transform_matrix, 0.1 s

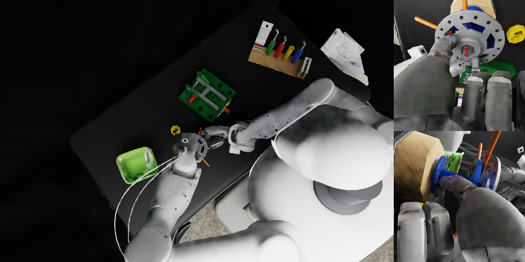R 353 172 62, -8 94 -34, -88 10 46, 0, tips -36 -92 188, -35 -96 188, -22 -78 94, -2 -80 88, 17 -86 79. L 353 191 135, -4 1 -100, 93 -36 -4, 39, tips -54 73 192, -54 125 193, -27 82 91, -7 83 86, 12 89 76. Camera 222 258 1208, 16 -11 -98, -59 -81 -1
right matrix: -0.469 -0.880 -0.077 0.353 -0.335 0.097 0.937 0.172 -0.817 0.465 -0.340 0.062; gripper: 0.000; thumb: -0.036 -0.092 0.188; index: -0.035 -0.096 0.188; middle: -0.022 -0.078 0.094; ring: -0.002 -0.080 0.088; little: 0.017 -0.086 0.079
left matrix: 0.359 0.932 -0.041 0.353 0.933 -0.359 0.012 0.191 -0.004 -0.042 -0.999 0.135; gripper: 0.039; thumb: -0.054 0.073 0.192; index: -0.054 0.125 0.193; middle: -0.027 0.082 0.091; ring: -0.007 0.083 0.086; little: 0.012 0.089 0.076

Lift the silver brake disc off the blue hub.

left matrix: 0.358 0.933 -0.038 0.354 0.934 -0.358 0.009 0.191 -0.005 -0.039 -0.999 0.151; gripper: 0.000
